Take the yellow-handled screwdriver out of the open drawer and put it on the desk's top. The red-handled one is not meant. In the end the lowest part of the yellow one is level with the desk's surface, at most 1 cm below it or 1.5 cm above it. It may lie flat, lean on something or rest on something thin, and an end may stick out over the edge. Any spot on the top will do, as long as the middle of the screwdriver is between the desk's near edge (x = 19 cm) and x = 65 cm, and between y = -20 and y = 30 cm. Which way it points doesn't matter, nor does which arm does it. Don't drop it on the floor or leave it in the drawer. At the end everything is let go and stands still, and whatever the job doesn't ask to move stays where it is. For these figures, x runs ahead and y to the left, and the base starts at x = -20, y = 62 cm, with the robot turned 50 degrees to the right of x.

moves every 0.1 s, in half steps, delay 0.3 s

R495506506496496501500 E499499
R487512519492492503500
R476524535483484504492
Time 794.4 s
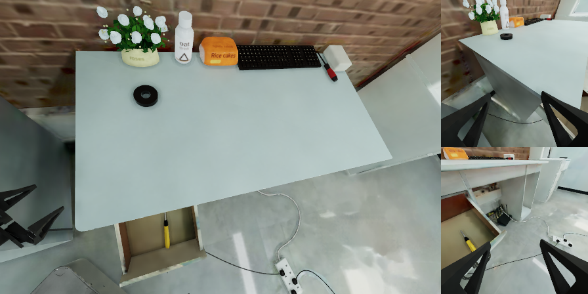C565 R527672193554535577582498443089e430663067 L423643265552537577582501443089e343666138 E500553

R466530549479476505492
R467534553477474506491
R472534550476476505495
R468532552476474505491
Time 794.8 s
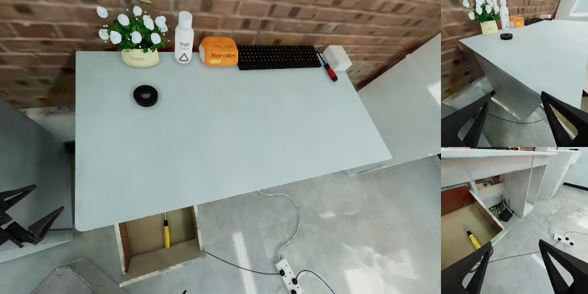C565 R521678199543547577588496453080e437664068 L423643265552537577582501443089e343666138 E500553

R467534553476474505494
R473534551476476505492
R473532551476476505495
R473532551476474505491
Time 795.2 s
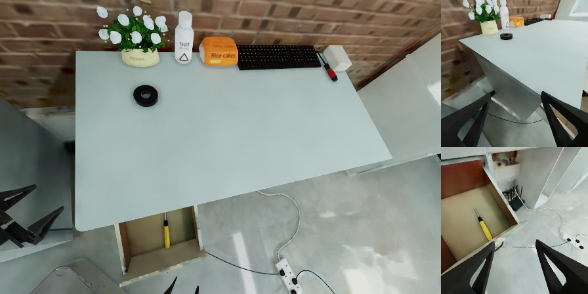C565 R515685207529561574594493468070e449667071 L423643265552537577582501443089e343666138 E500553

R474532550475474503494
R477532551475476503491
R473528549475476506494
R470522551473478507492 L500496497
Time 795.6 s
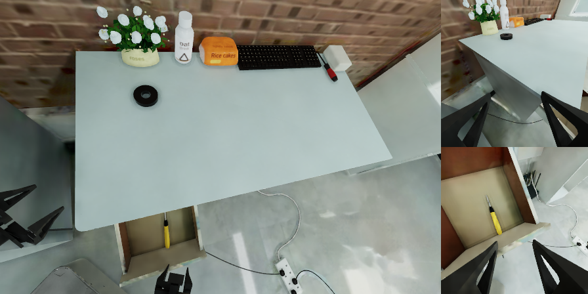C565 R507695217512576564599493489058e462667081 L423643265552536577582501443089e342664137 E500553

R452528557473478510495e377512652
R440538553473478514500e408508632
R448536552472480513494e440504619 L500504500
R460524548480482510494e471498594
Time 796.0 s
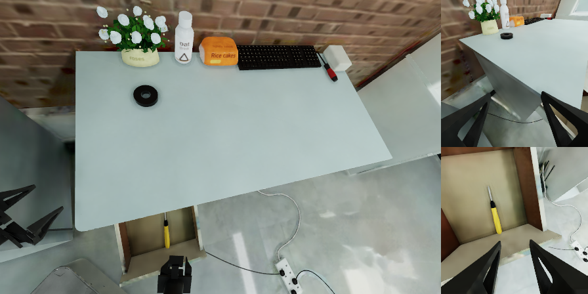C565 R505700222505583555600493501049e459666095 L423642265552537577582502443089e342660136 E500553

R471510543487486507500e493496566
R480504531493490505500
R492506520494494502500
R492504513496494501500
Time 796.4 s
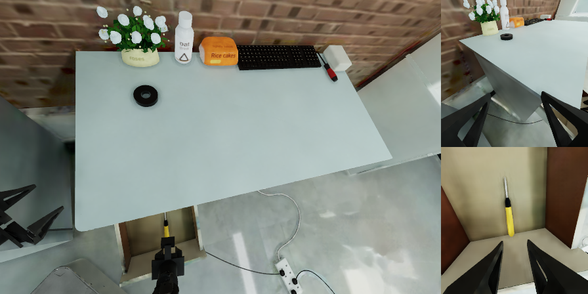C565 R498705229494589544599500512043e452667108 L423643265552537577582502444089e342660136 E500553

R492502513496494501500e478494531
R491504511496494501500e470494537
R482504520495494503500
R470500524496490505500
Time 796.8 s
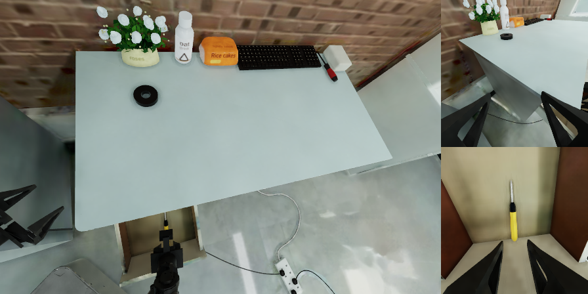C565 R499706229493591540599500515043e453667112 L423643265552537577583502444089e342660136 E500553

R493496515e488494521
R502496506e482496516
R496498505
R483496510
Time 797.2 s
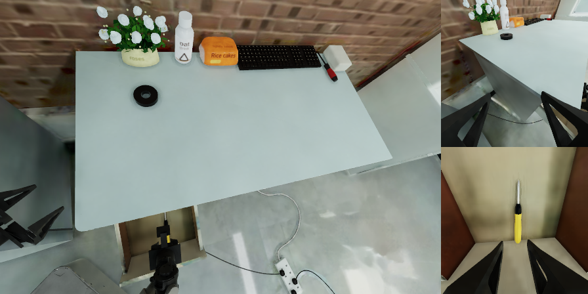C565 R497707232491592537598502518043e450666116 L423643265552537577582502443089e342660136 E500553

R487496507
R491498504
R493498505
R495498503
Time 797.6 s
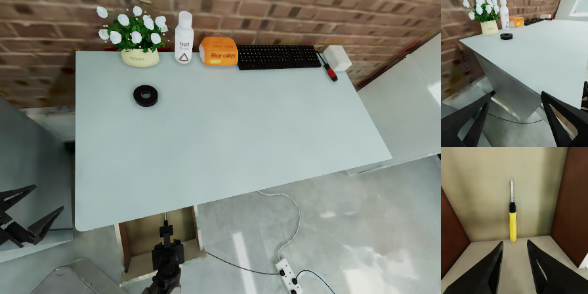C565 R498707232492592537598501517043e449666118 L423643265552537577582502443089e342660136 E500553

hold
hold
hold
hold
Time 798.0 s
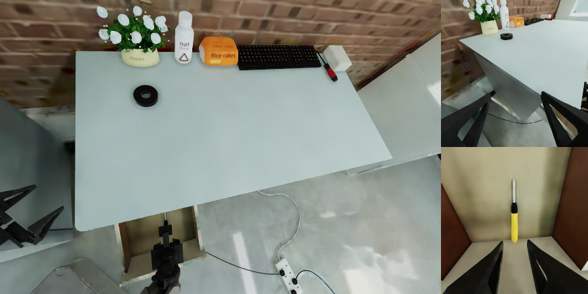C565 R497708232491592537598502518043e449666118 L423643265552537577582502443089e342660136 E500553

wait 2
R497518510
R494538519
R491554526501500502500
R491556529
R496546525
R497534520
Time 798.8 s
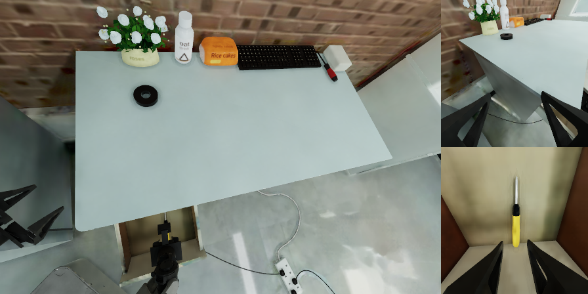C565 R495715235490592537598503519043e447666121 L423643265552537577582502443089e342660136 E500553

R499518513
R503508508
R503502505
R505502504
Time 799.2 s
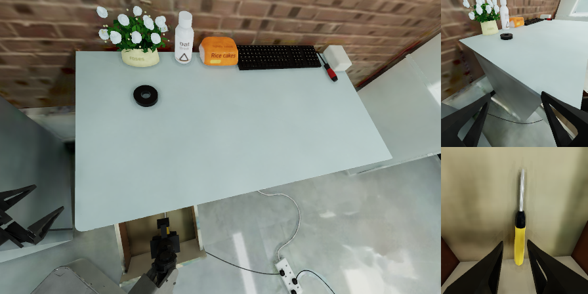C565 R494723239490592538598503519043e445665125 L423643265552537577582502443089e342660136 E500553

R507498503502500499460e512500496
R507496503500500497460e512500496
R507496500499500498473
R510498497499502498485
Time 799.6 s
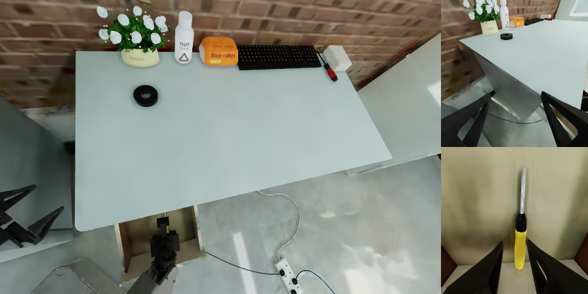C565 R493724240489592538598504520021e445665125 L423643265552537577582502443089e342660136 E500553

R507498500500500497485
R503498500500500500485
R504482495
R504466492
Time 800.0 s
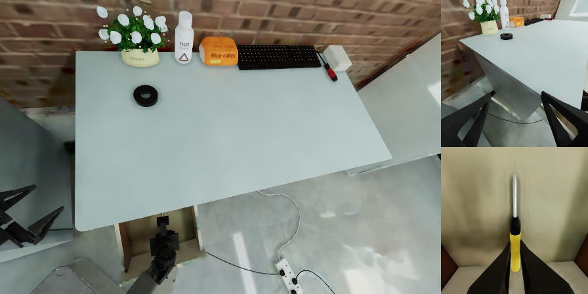C565 R493724240489592538598503519015e445665125 L423643265552537577582502443089e342660136 E500553

R506448484
R506434481
R505424477
R508424470
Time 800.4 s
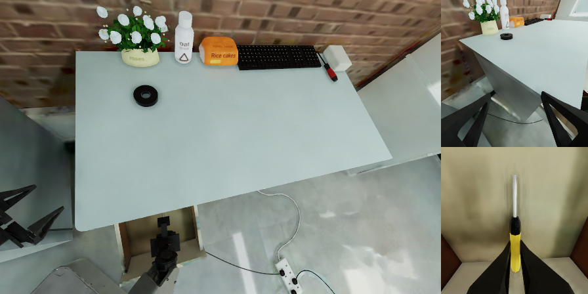C565 R494718239489592538598504519015e447665124 L423643265552537577582502443089e342660136 E500553

R510434473
R509444479e488498494
R502470486e476496505
R490488500
